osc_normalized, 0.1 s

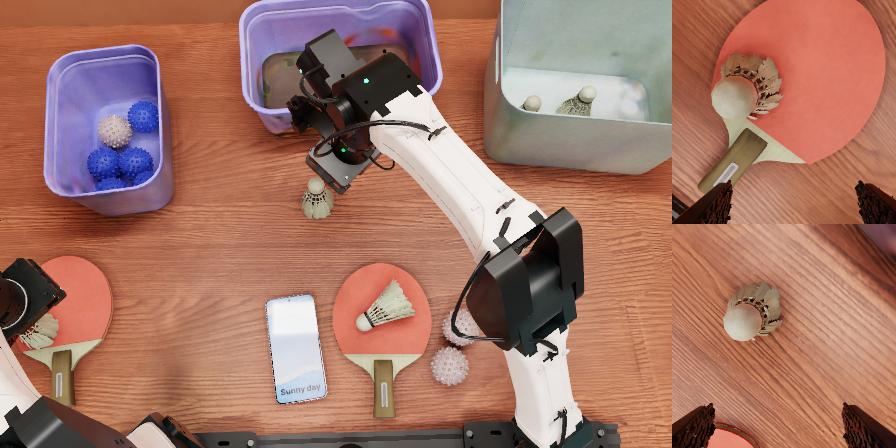R 388 12 144, 14 12 -98, 71 -70 1, 55. L 191 431 131, 11 11 -99, 72 -70 0, 56. Camera 20 34 893, 35 -1 -94, -3 -100 0

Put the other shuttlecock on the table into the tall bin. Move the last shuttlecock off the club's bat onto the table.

[-0.009, 0.014, -0.013, 0.001, 0.007, 0.007, -0.19, -0.008, 0.017, -0.001, 0.006, -0.005, 0.016, -0.20]
